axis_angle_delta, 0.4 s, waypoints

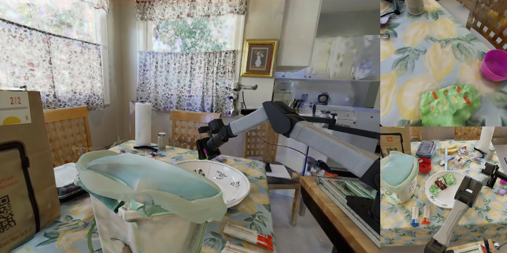R 472 -466 20, 54 -51 -66, -69 -72 0, 64. Camera 423 456 405, 14 -97 -22, -99 -16 5

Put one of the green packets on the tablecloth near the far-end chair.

position: 0.8 -0.6 0.3; rotation: -0.65 -0.72 -0.26 2.5; gripper: 7.4
